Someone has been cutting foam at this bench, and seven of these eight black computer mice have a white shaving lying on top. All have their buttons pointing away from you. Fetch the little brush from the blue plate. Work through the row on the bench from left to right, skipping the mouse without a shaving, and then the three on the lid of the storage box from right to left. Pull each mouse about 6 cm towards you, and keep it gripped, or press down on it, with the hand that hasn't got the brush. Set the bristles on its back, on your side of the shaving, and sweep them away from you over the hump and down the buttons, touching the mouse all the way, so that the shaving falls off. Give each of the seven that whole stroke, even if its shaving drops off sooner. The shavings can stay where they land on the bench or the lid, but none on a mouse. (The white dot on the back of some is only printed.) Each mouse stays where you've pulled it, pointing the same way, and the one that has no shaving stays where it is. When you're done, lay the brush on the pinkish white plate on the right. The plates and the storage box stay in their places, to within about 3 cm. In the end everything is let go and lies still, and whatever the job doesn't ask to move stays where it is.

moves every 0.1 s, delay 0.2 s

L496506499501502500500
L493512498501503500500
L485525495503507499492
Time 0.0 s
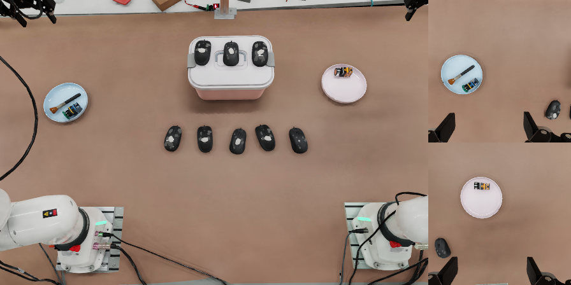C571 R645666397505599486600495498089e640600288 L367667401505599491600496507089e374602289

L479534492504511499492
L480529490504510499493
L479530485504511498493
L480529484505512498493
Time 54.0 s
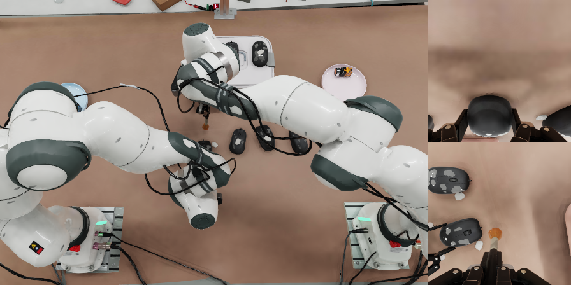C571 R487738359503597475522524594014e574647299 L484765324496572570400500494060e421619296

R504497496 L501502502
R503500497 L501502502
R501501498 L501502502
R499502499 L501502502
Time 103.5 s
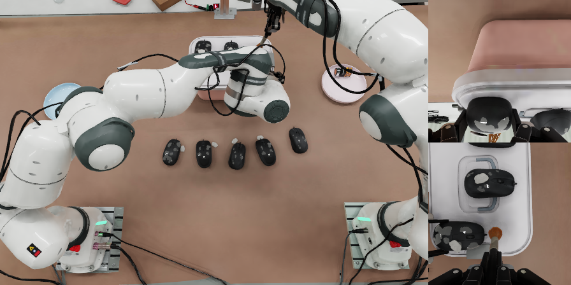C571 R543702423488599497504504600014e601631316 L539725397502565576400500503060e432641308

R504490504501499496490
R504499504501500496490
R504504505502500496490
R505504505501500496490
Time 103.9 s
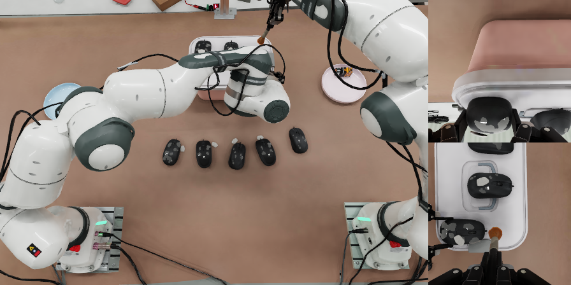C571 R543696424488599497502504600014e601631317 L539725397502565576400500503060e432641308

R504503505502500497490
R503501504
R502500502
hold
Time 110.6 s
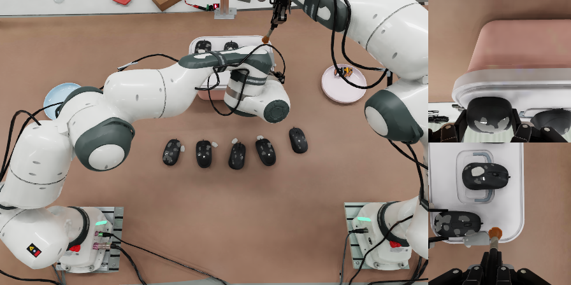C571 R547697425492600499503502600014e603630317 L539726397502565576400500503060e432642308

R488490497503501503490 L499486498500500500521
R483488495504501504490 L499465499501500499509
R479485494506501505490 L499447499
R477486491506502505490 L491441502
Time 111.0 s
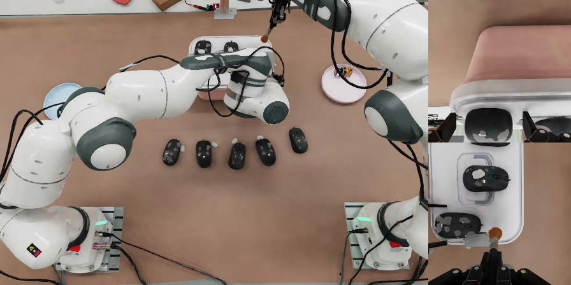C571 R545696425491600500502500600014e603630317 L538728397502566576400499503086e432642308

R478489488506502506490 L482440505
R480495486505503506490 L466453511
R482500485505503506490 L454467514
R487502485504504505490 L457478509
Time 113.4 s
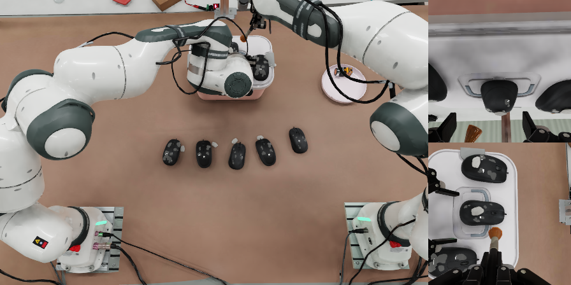C571 R528695423480597514503486599014e601623309 L514717408503567574400500504086e415625309

R507509493 L493482500504500499500
R506511496 L496488500503500499500
R504509499 L499495499
R501505502
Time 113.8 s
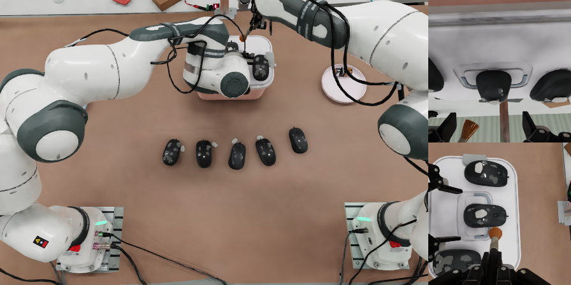C571 R529694420479597514505486599014e602621306 L511711408503565576400499505086e413622307

R499501503 L503503501
R499499503 L503503502
R499498503 L504502502
R498499503 L504502502
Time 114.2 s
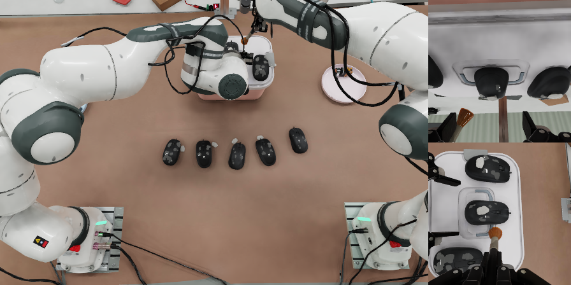C571 R530696420480597514505487599014e602620306 L511711408503564576400500504086e413621306

R498499503 L504502502
R498499503 L504502502
R498499503 L504502502
R499500502 L504501502
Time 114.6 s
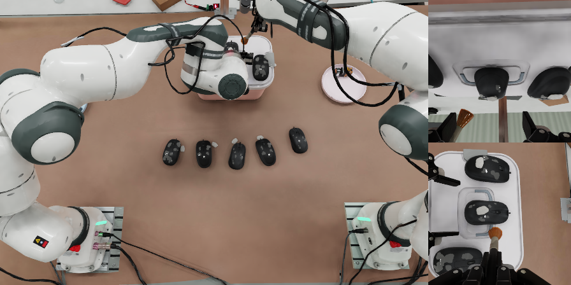C571 R530695420480597514505487599014e602620306 L511711408503564576400500504086e413621306

R499502502 L504500503
R500502501 L503499503
R500503501 L503499502
R500502501 L502500501
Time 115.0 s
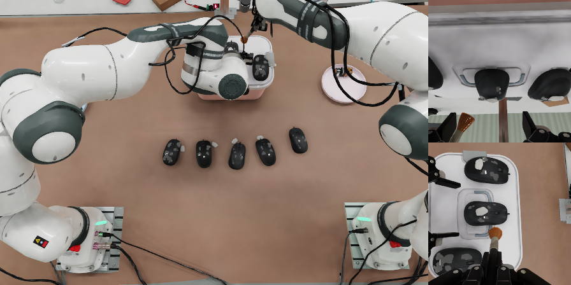C571 R529695420479597514505486599014e602620306 L511711408503565576400500504086e413621306

R500502501
hold
hold
hold
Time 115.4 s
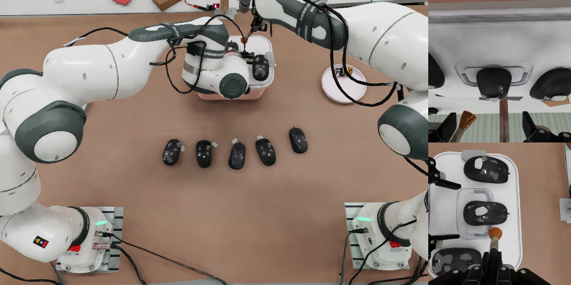C571 R529695420480597514505486599014e602621306 L512711408504565576400501504086e413622307

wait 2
L498505502
L498511505
L497521509
L498530513
L500533513
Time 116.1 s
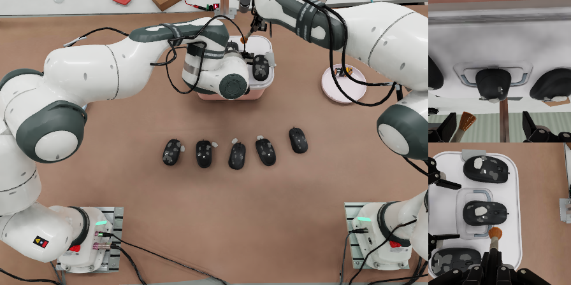C571 R529696420480597514505486599014e602621307 L511713409503564577400499505086e414623308

L502532513
L503525510
L504517507
L504508504
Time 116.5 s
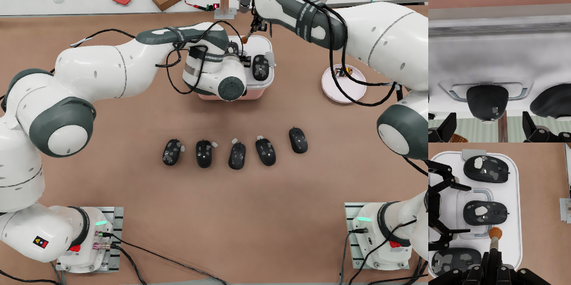C571 R529696420480597514505486599014e602621307 L510723413503565576400499505086e415627311

L504503503
L503500501
L502499501
hold
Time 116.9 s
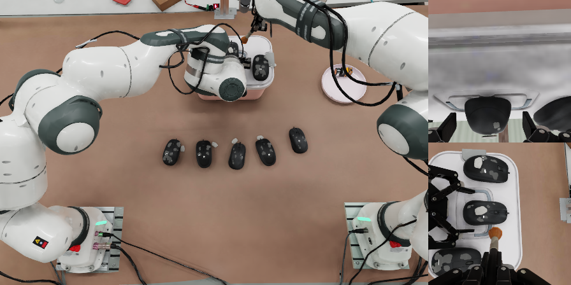C571 R529696420480597514505486599014e602621307 L511725414503565576400499505086e416630312

hold
hold
hold
L500500500500501499460
L500501500500501500460
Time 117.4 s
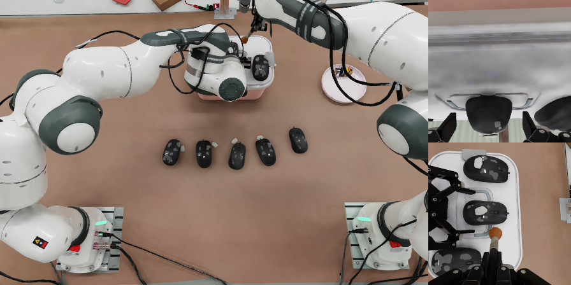C571 R529696420480597514505486599014e602621307 L511725414503565576400500504086e416630312

L500501500500500500460
L499501499500500500460
R496498494497500500490 L499501499500500500460
R492496489495500500490 L499501499500500500460
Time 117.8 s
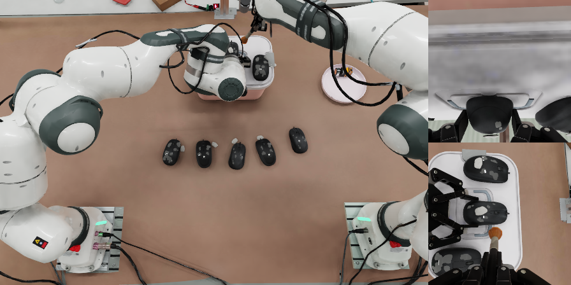C571 R529695420480597514505487599014e602621307 L511725414504564576400500505060e416630312

R486494483490500500490 L499500495500500500460
R481494479486500500490 L499500490
R477497478482501500490 L499500480
R475502480480501500490 L498500471
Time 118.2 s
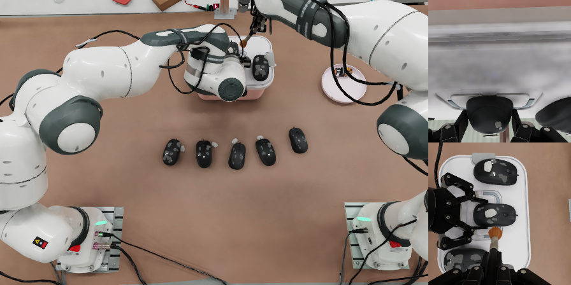C571 R527693414480598504504496600014e601623308 L511725414504564577400501505060e417630312

R475507484481501500490 L495500463
R475512487482501500490 L492500456
R477513490486502500490 L489501457
R478513490489502500490 L487501461
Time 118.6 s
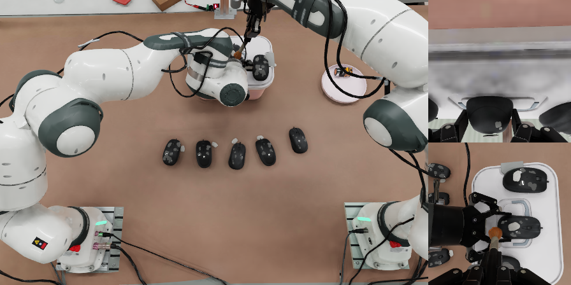C571 R521692404479596482503519598014e599631315 L514725408506564577400502506060e417628310

R480512490494502499490 L486502470
R481511488497502499490e493510501 L486503479499499503490
R486512489 L486503486499499502490
R491513489 L487503489
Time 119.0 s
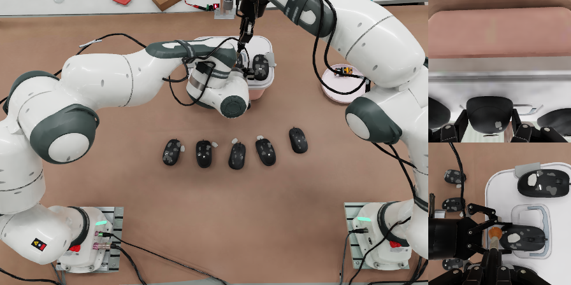C571 R516695400479594473503529596014e597641321 L514725401506564577400502506060e417625307

R494517492 L487503490
R495520493 L488503491
R495516493 L488503491
R496511494 L489503492
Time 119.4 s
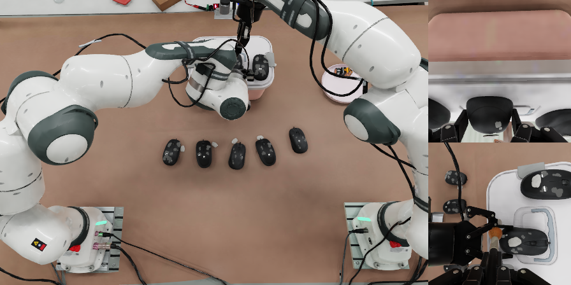C571 R515699399479594472504530595014e596641321 L514725400506564577400502506060e417624307

R498506497 L490503493
R500503499 L493503495
R501501503 L495503498
R501500507503500500490 L497503499
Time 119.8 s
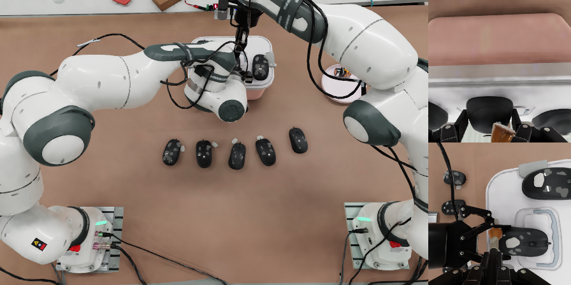C571 R514701398480594471505530595014e595641320 L512725398505564577400500506060e416623306

R502500513505500500490 L498503500
R502499519507500500490 L498503500
R501501524511500500490 L498503500
R500503528515500499490 L498503500
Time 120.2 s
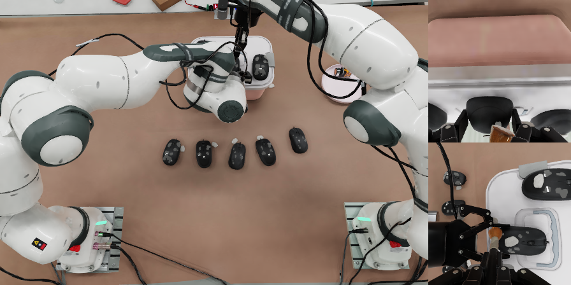C571 R514701399479594472505529596014e595641320 L511725398505564577400501506060e416623306

R501507528519500498490 L498502500
R503510526522500497490 L498502500
R507512521522500496490 L498502500
R512513516522499495490 L498502500
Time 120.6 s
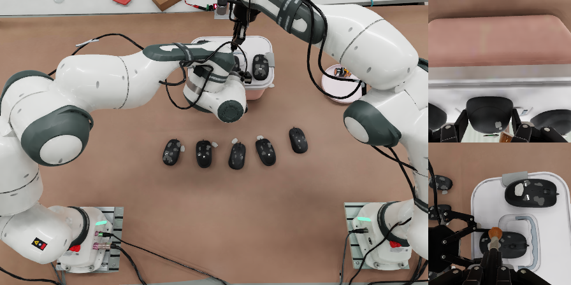C571 R511701408476596487505515599014e595639318 L511725398505564577400501506060e416623306

R515514514519499495490 L499502500
R517516514517499496490 L499502500
R517514515513499496490 L499502500
R516510518510499497490 L499502500
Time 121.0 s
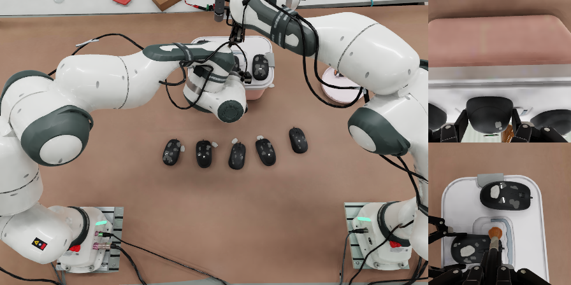C571 R511705414478597505506496600014e594633313 L511725398505564577400501506060e416623306

R513501518507498497490 L499502500
R510494520506498497490 L499502500
R509487519505498497490 L499502500
R507484517504499497490 L499502500
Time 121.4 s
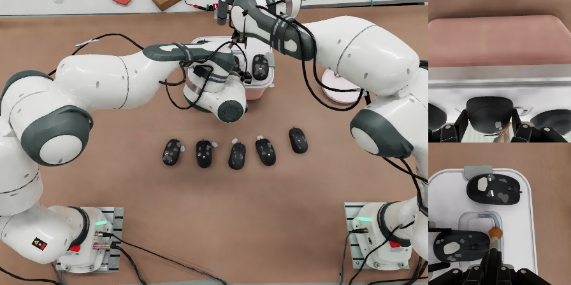C571 R514707418479597511506491599014e594632312 L511725398505564577400501506060e416623306

R507486514503499497490 L499502500
R506491512503498497490 L499502500
R505494510503498497490 L499502500
R504496508503498496490 L499502500
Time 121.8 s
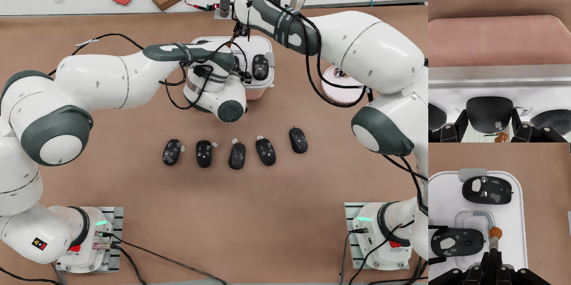C571 R515701421478597512507490599014e595632312 L511725398505564577400501506060e416623306

R503496507503499496490 L499502500
R503495507503499496490 L499502500
R504494507503499496490 L499502500
R504496507503499496490 L499502500
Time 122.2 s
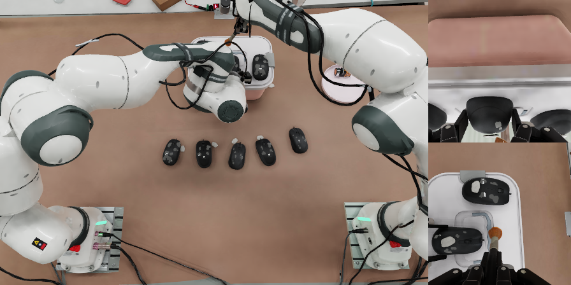C571 R515699422478597512506489599014e595632313 L511725398505564577400501506060e416623306

R505499507503500496490 L499502500
R505501507502500496490 L499502500
R505503507502500496490 L499502500
R504503507502500497490 L499502500
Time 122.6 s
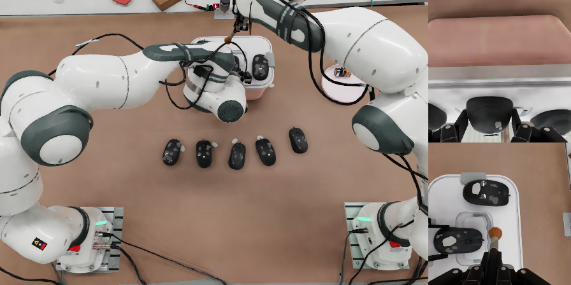C571 R515697422478597512505489599014e595632313 L511725398505564577400501506060e416623306

R504504507503500497490 L499502500
R503504506502500497490 L499502500
R501502504 L499502500
R500500503 L499502500
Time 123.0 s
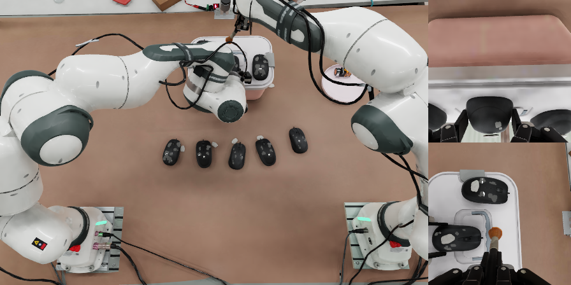C571 R516697423480597512505488599014e595633313 L511725398505564577400501506060e416623306

L499502500
L499502500
L499502500
L499502500
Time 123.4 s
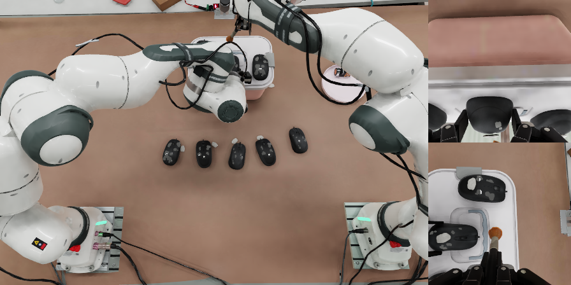C571 R516698424481597514505487599014e595634314 L511725398505564577400501506060e416623306

L499502500
L499502500
L499502500
R500496493498500500490 L499502500
R500492487495500500490 L499502500
R499487478490500501490 L499502500
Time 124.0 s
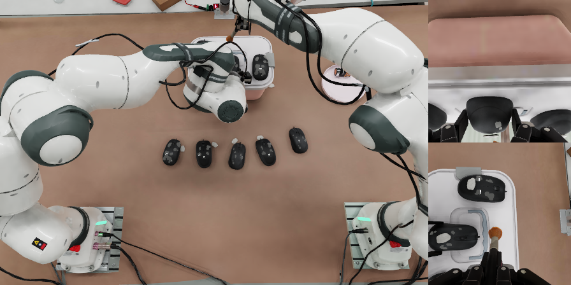C571 R516698423481597513505487599014e595634314 L511725398505564577400501506060e416623306

R498483472485500502490 L499502500
R496485467481500503490 L499502500
R494489466478501505490 L499502500
R492498469478501506490 L499502500
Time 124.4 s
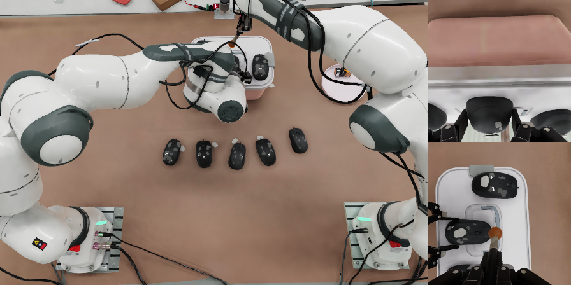C571 R518694415484599501505500600014e595635315 L511725398505564577400501506060e416623306

R490505472480501506490 L499502500
R489510476483500506490 L499502500
R489511477486500505490 L499502500
R487509479491500505490 L499502500
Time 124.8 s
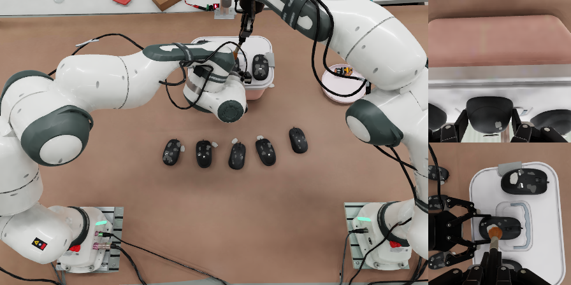C571 R518694405483597481507520598014e596640320 L511725398505564577400501506060e416623306

R487506480494500505490 L499502500
R488506481496500505490 L499502500
R489507481497500505490 L499502500
R491508484498500506490 L499502500
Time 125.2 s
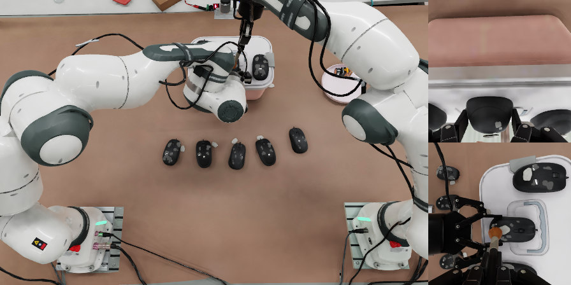C571 R517698401484595475507526596014e596642321 L511725398505564577400501506060e416623306

R494509486498500506490 L499502500
R496507489498500505490 L499502500
R496507491498499505490 L499502500
R496506492498499505490 L499502500
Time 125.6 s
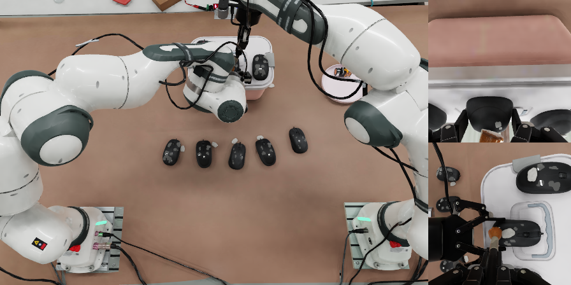C571 R516700399483595475508527596014e595639319 L511725398505564577400501506060e416623306

R496505494498499505490 L499502500
R496504497499499505490 L499502500
R496503501499498505490 L499502500
R497503506501498505490 L499502500
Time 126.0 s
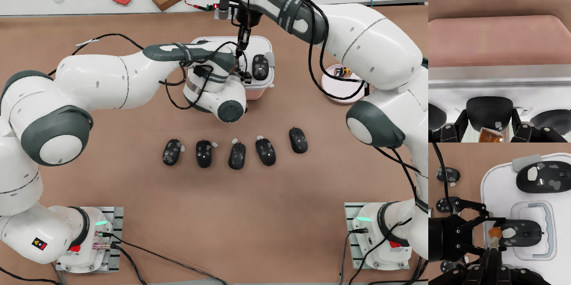C571 R516701399483595475508527596014e595638318 L511725398505564577400501506060e416623306

R498502512503498505490 L499502500
R498503518508499505490 L499502500
R499503524512499504490 L499502500
R501506527517499503490 L499502500
R504510526520498501490 L499502500
R506515521521498500490 L499502500
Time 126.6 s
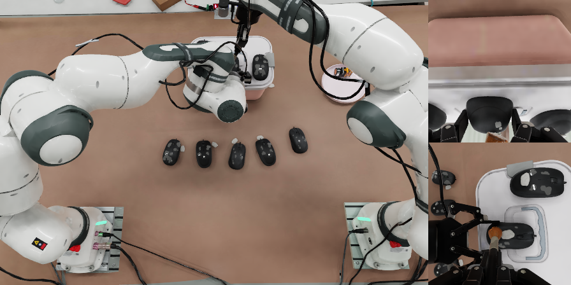C571 R515699404480596483508519598014e595636317 L511725398505564577400501505060e416623306

R508517515520497499490 L499502500
R509519511517497499490 L499502500
R510519509514497499490 L500502500
R511515510510497500490 L500502500
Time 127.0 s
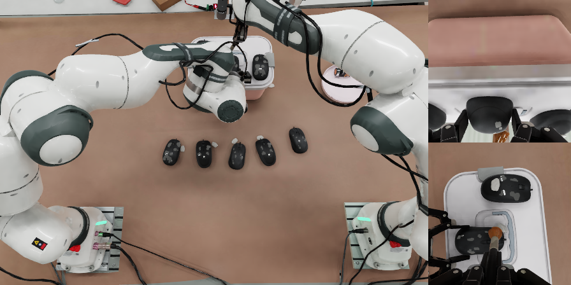C571 R514704414481598505509497600014e594632312 L511725398504564577400501505060e416623306

R511510513507497500490 L500502500
R510501514504497501490 L500502500
R507493517503497501490 L500502500
R505484516502497501490 L500502500
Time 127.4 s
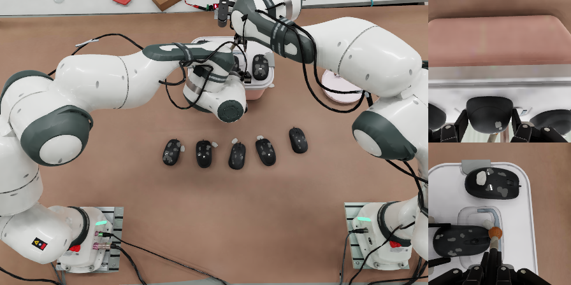C571 R516708418482598513508489599014e594630310 L511725398504564577400501505060e416623306

R504478516501497501490 L500502500
R503475511 L500502500
R502475508 L500502500
R500484505 L500502500
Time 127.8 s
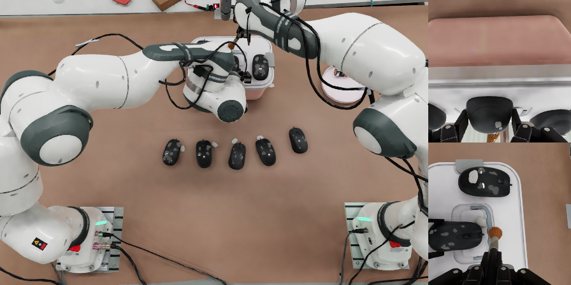C571 R518702421482597514508488599014e595630311 L511725398504564577400501505060e416623306

R499492504 L500502500
R500499503 L500502500
R500503503e504501504 L500502500
R500503503 L500502500
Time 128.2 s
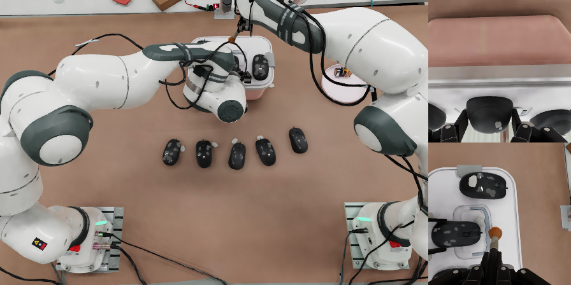C571 R518697422481597514508488599014e596631312 L511725398504564577400501505060e416623306

R499503503 L500502500
R499501503 L500502500
R499500502 L500502500
R498500501 L500502500
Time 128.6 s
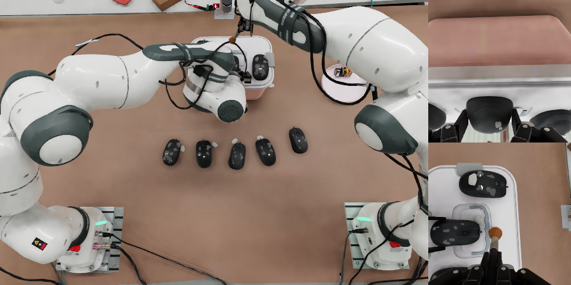C571 R518698423482597513507488599014e596631313 L511725398504564577400501505060e416623306

R498500500 L500502500
L500502500
L500502500
L500502500
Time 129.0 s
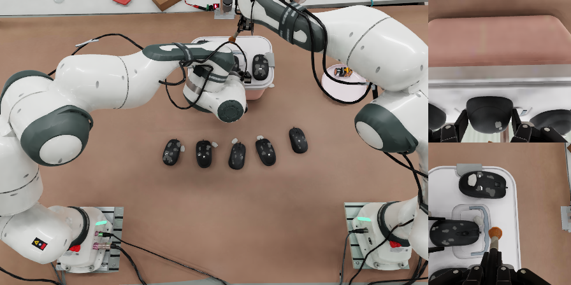C571 R518698423481597513506488599014e596631313 L511725398504564577400501505060e416623306

L500502500
L500502500
R498498500501501501490 L500502500499500501526
R495496499 L500502500499500501526
R491493498503501502490 L500495499499500501526
R488490496503501503490 L501487499500500501521
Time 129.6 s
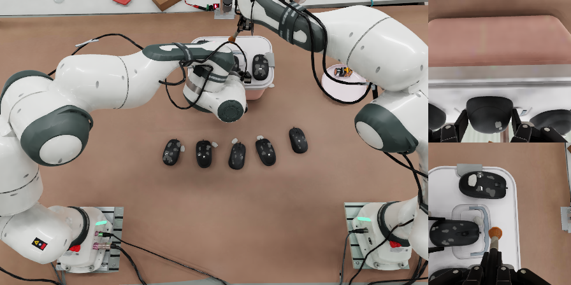C571 R518697423481597514506487599014e596631313 L511726398504564576400501504065e415623306

R486488494504501503490 L506465502502502500509
R486488491504502503490 L509447502503503500500
R488489489503502503490 L503440506504504499500
R491492488502503503490 L494439509504504499500
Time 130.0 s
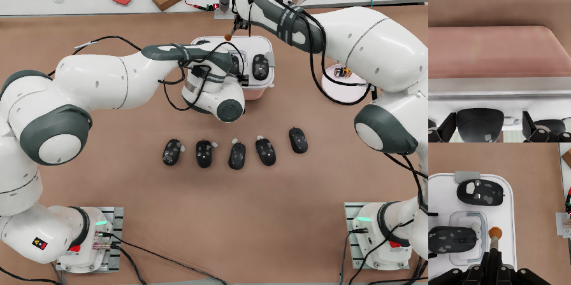C571 R513695424478596518505483598014e596631313 L508727397502567574400500502086e414621305

R494496487502503503490 L481452514504504500500
R495499487501503503490 L472465517503505500500
R498500486501503502490 L476474514502505499500
R497501485500503502490 L476479515502506499500
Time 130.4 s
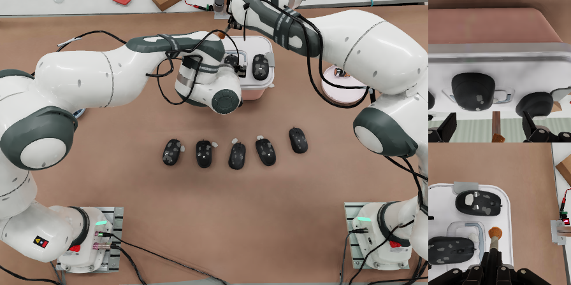C571 R509695424475594521505479598014e595631311 L502716400501566575400499502086e410617303

R496501485501503503490 L479478516503506499500
R496500486501503503490 L481477517504507499500
R498499486500503502490 L489475514505507500500
R500499486499503502490 L493474513506507500500
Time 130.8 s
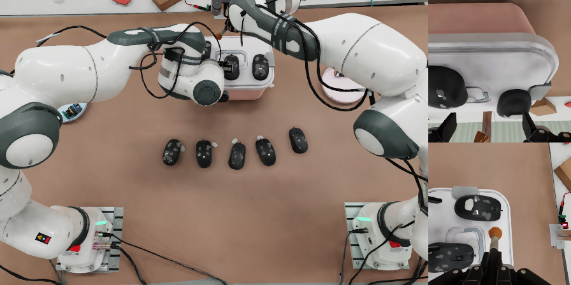C571 R506696423473593524506477597014e594630310 L491718404502568573400500503086e405614302

R501498487499503502490 L497474512507507500500
R501498487499503502490 L499474511507507500500
R501498487499503502490 L500474511506506499500
R501498487499503502490 L501474511506506499500
